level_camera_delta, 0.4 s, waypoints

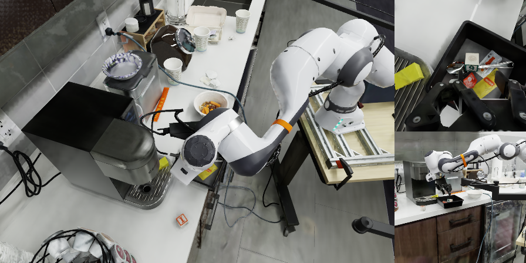R -1 743 447, -2 87 48, 100 -1 7, 56. Camera 833, 0 80 60, 100 0 0

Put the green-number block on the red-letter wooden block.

R495561535501500501501
